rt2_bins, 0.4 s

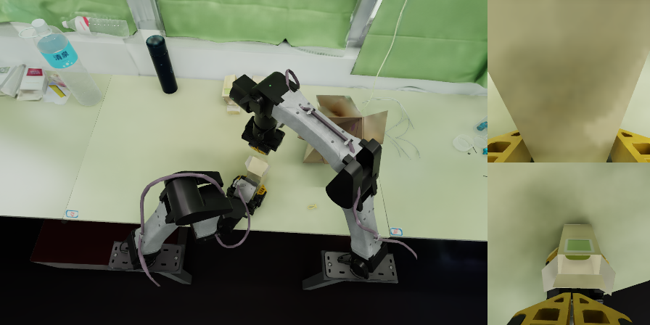R 282 -11 177, 0 1 -100, -46 -89 -1, 0. L 240 3 24, 85 -47 -24, -48 -88 -2, 52. Camera -124 31 880, 46 1 -89, 4 -100 1

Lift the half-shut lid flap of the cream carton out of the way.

0 129 127 106 128 128 129 255 128 128 128 128 128 128 123
